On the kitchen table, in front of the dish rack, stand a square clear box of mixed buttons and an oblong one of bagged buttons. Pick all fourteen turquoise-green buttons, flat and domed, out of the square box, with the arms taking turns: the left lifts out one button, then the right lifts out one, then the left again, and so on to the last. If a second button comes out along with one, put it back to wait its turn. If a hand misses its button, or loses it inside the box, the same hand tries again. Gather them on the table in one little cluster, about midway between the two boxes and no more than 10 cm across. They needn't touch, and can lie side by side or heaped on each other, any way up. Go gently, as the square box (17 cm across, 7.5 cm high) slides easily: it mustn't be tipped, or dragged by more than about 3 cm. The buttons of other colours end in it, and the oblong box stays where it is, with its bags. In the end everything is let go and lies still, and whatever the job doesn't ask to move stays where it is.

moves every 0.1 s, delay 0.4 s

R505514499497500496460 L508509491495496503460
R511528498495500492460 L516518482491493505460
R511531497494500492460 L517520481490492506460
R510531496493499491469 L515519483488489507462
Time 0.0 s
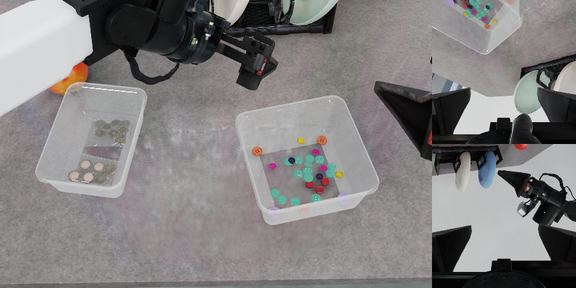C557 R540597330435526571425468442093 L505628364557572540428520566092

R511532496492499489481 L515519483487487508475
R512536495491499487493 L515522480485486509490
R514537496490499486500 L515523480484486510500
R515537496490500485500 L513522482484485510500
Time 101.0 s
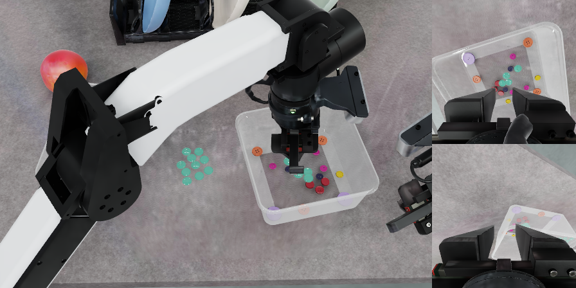C557 R556655325479588542412501453029 L523664347509600497510502599023

L501514500500502503500
L499512499500501503500
L499511499
L499513499499501503500
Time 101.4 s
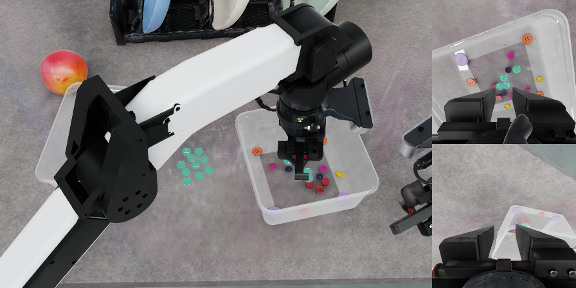C557 R556655325478588542412501452029 L525670348507600497513502599023

L499514499499501503500
L498513499499501503500
L498510499
L498508499
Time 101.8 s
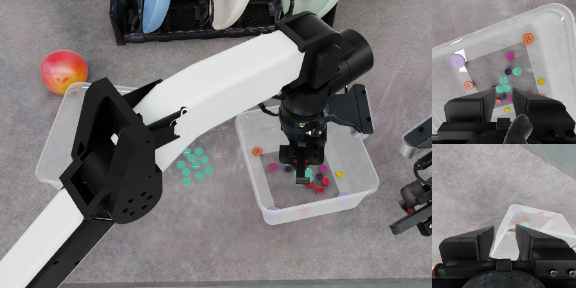C557 R556654325477588543412501452029 L526673348506600497513502599023

L498507499
L498506498
L498506498
L498506499
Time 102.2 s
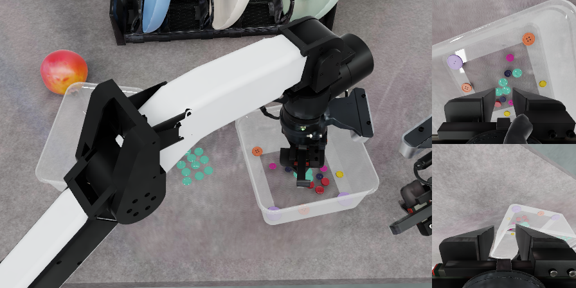C557 R556654325477587543412501452029 L526675348505600496513503599023

L498505499
L499502499
hold
hold
hold
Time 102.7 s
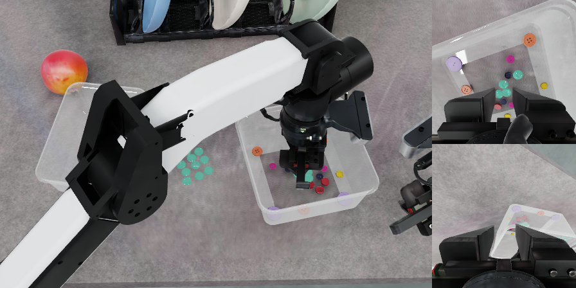C557 R556654325477587543412501452029 L526676348504600496514503599023

hold
L500504500
L500508500
L501510500
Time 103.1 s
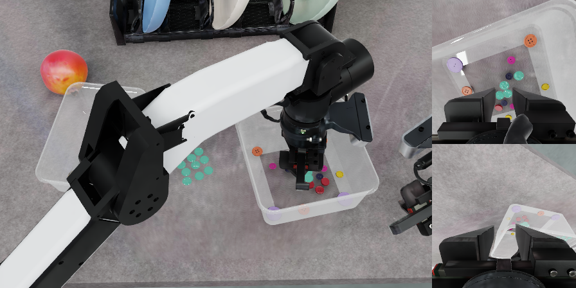C557 R556654325477587543412501452029 L525676348503600496514504599023

L501508501
L501505501
L501503501
L501501501500500500485
L501501501500500500485
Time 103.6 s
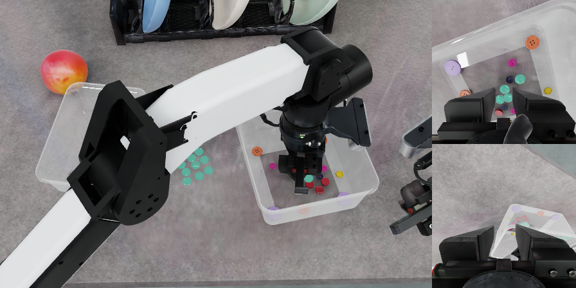C557 R556654325477587543412501452029 L525679348503600496514504599023

L500501500500500500493
L499501500499500500495
L499501500499500500495
L500501499500500500495
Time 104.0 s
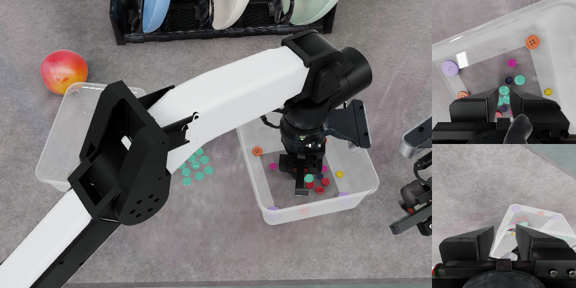C557 R556654325477587543412501452029 L526680348503600496514504599014

L500489498
L499476499
L494458500501500497490
L489449500502500496490
L486451500503500496490
L484457502503500496490
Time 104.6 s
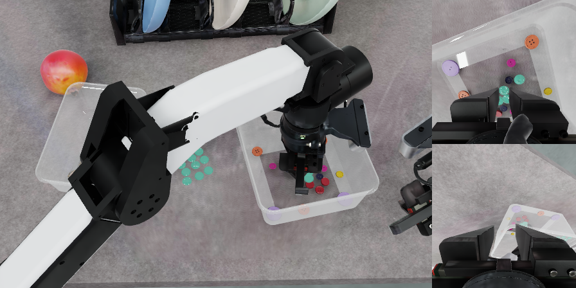C557 R556654325477587543412501452029 L525679348503600496514504599014

L489477502
L495491501
L499498500
L500497500
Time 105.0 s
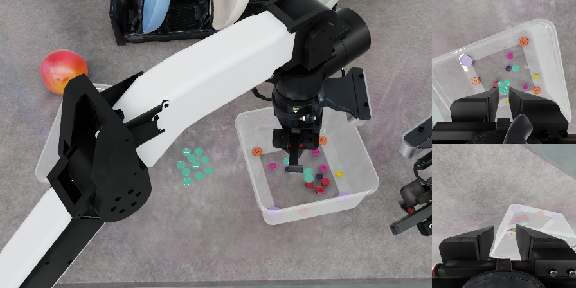C557 R556654325477587543412501452029 L522661348507600499515500599014

L500497501
L500497501
L500497500
L500497500
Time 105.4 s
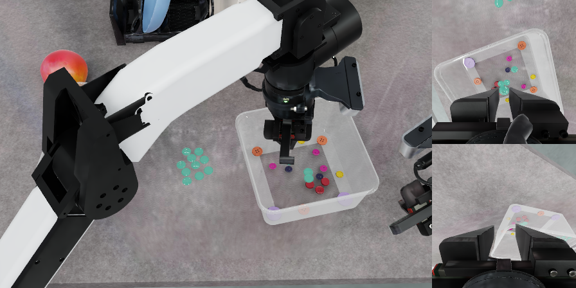C557 R556654325477587543412501452029 L520658348508600499515499599014

L501498501
hold
hold
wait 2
L485501500499496500490
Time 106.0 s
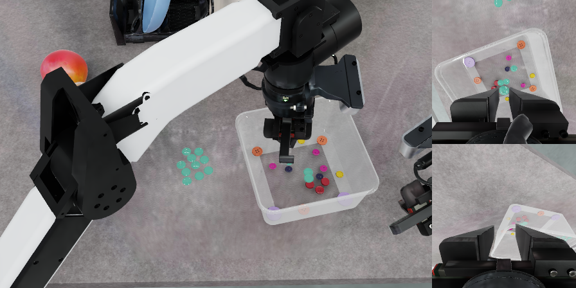C557 R556654325477587543412501452029 L520657348509600500515499599014

L470501501499492501490
L471497504500491500490
L472496505501490499490
L467499502500488500490
L465498502500487500490
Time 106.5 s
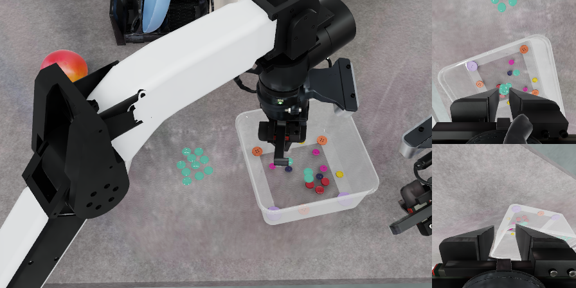C557 R556654325477587543412501452029 L518658348507600499514500599014

L465499504500485500490
L465501503500485500490
L466503503500485500490
L468507503500486500490
